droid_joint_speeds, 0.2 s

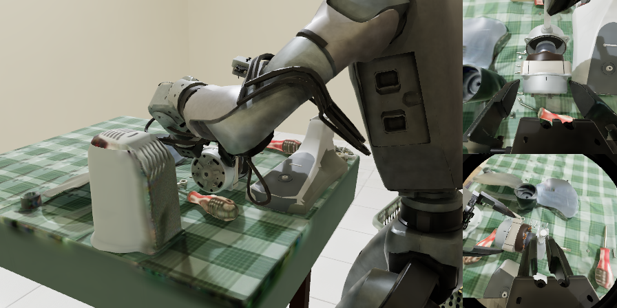R joints -79 -45 79 -27 108 10 -63, 287 -3 117, 66 27 -70, 37 -93 -1, 11. L joints -41 52 -30 0 -15 26 -63, 281 86 66, 9 -69 -72, -99 -12 -1, 82. Camera -208 672 337, 57 -75 -32, -80 -60 0

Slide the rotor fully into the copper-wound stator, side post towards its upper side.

[0.06, 0.10, -0.09, 0.04, -0.04, 0.07, -0.08, 1.00, 0.00, 0.00, 0.00, 0.00, 0.00, 0.00, 0.00, 0.13]
